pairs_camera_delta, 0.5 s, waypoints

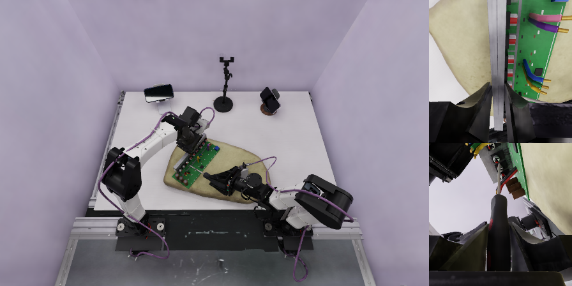R -5 152 893, -85 -29 44, 1 83 55, 27. L -111 35 974, 18 27 95, 82 49 -29, 16. Camera 970, 0 -51 -86

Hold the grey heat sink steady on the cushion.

R: position x=-16 y=-14 z=+1 rotation rx=+1.1 ry=-1.5 rz=+0.8 grip=-27 | L: position x=-6 y=+28 z=+7 rotation rx=-5.6 ry=-2.3 rz=+1.0 grip=-16
